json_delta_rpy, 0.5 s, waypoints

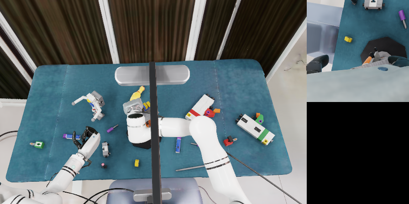R 421 68 238, -33 16 -93, 93 22 -30, 101, tips -15 71 143, -23 158 148, -24 69 86, -40 74 74, -55 78 62. L 391 288 257, 81 54 -24, 48 -84 -25, 47, tips -11 89 128, 3 130 151, 10 72 83, 28 75 80, 45 79 71. Camera -43 0 1238, 49 -2 -87, -6 -100 -1

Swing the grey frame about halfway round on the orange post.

{"right": {"position": {"x": -27.3, "y": -24.6, "z": -0.2}, "rotation": {"roll": -0.4, "pitch": -0.1, "yaw": 11.8}, "grip": 1.00, "thumb": {"thumb_x": 0.0, "thumb_y": 0.1, "thumb_z": 0.0}, "index": {"index_x": 0.1, "index_y": 0.4, "index_z": -0.1}}, "left": {"position": {"x": 0.1, "y": 0.0, "z": -0.2}, "rotation": {"roll": 0.0, "pitch": -0.1, "yaw": 0.0}, "grip": 0.51, "thumb": {"thumb_x": -0.1, "thumb_y": 0.7, "thumb_z": -0.8}, "index": {"index_x": 0.0, "index_y": -0.8, "index_z": -0.1}}}
